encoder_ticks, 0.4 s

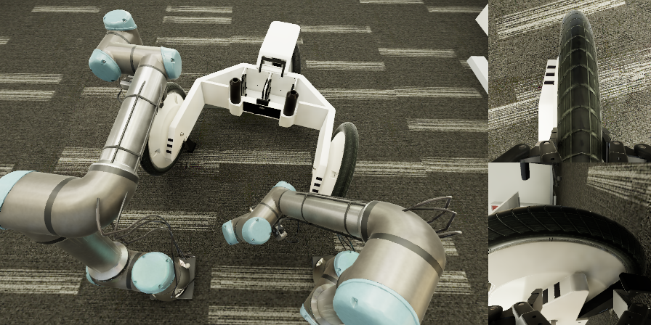R joints 139 -86 132 -74 -155 65, 247 -195 184, 44 -88 -20, -9 18 -98, 80. L joints 82 -81 76 -84 -91 9, 567 357 371, -1 -2 -100, 29 96 -2, 46. Camera -104 37 1076, 50 -1 -86, -1 -100 1
3629,1072,3549,1207,281,2784,80,2976,1126,2909,1092,1012,2147,46

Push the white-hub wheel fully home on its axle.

3629,1072,3549,1207,281,2784,80,2972,1123,2911,1090,1009,2143,13
